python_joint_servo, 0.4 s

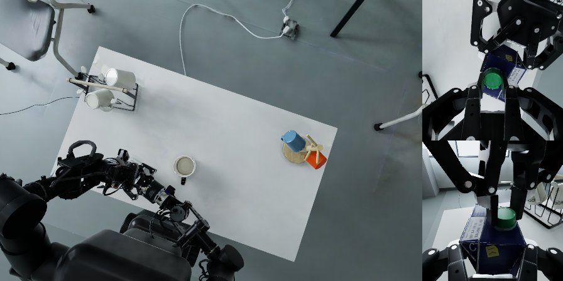R joints 16 8 28 76 14 3 -11, 249 182 132, 28 95 -17, 96 -28 0, 62. L joints -135 12 65 -111 80 -18 -22, 262 180 172, 0 0 -100, -100 -7 0, 30. Camera 397 -110 1208, 6 2 -100, 32 -95 0
right.servo_j([0.286, 0.137, 0.481, 1.331, 0.249, 0.056, -0.196])
right.gripper.move(0.062)
left.servo_j([-2.352, 0.210, 1.138, -1.946, 1.404, -0.310, -0.382])
left.gripper.move(0.030)

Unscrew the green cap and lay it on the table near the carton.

right.gripper.move(0.059)
left.servo_j([-2.342, 0.254, 1.119, -1.956, 0.564, -0.498, -0.011])
left.gripper.move(0.024)
